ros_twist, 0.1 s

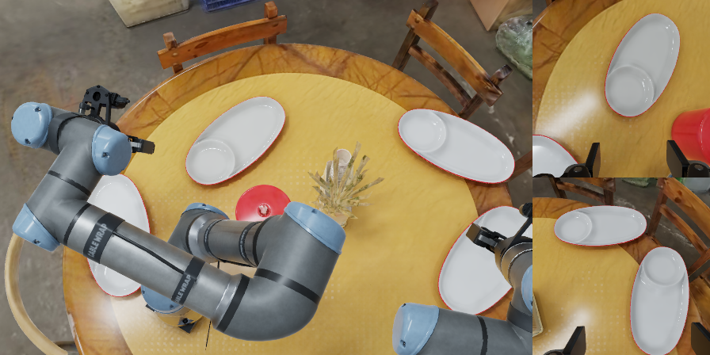R 378 -310 426, 49 -1 -87, 1 -100 2, 88. L 226 449 327, 41 -15 -90, 22 -94 26, 60. Camera -25 -24 1316, 31 18 -93, 50 -87 0

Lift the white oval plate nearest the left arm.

right_twist: {linear: {x: 0.000, y: 0.000, z: 0.000}, angular: {x: 0.00, y: 0.00, z: 0.00}}
right_gripper: {position: 0.088}
left_twist: {linear: {x: -0.194, y: 0.166, z: -0.126}, angular: {x: -0.31, y: 0.11, z: 0.25}}
left_gripper: {position: 0.045}
